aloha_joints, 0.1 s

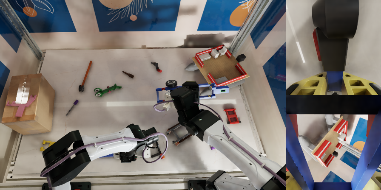R joints 33 75 55 -24 45 -74, 347 -218 211, 81 -30 -50, 55 12 83, 64. L joints -63 110 69 -61 -7 25, 149 64 15, 1 25 -97, -100 -5 -2, 14. Camera -37 -10 905, 48 -1 -88, -2 -100 0
[-1.092, 1.925, 1.201, -1.060, -0.123, 0.433, 0.15, 0.578, 1.301, 0.960, -0.424, 0.779, -1.293, 0.69]

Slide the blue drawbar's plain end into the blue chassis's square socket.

[-1.092, 1.913, 1.217, -1.091, -0.122, 0.432, 0.00, 0.578, 1.301, 0.960, -0.424, 0.779, -1.293, 0.25]
